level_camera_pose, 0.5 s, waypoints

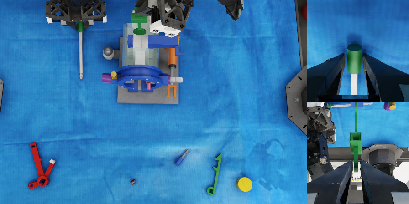R -8 506 284, -51 86 1, -1 1 -100, 4. L -186 794 390, -9 100 2, 99 9 8, 15. Camera 809, 2 98 21, 100 -2 0
R498626321449586501499501400004 L454699348491600502599509508015

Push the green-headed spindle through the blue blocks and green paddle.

R498630321448585500499500400000 L452690345491600501598509516000
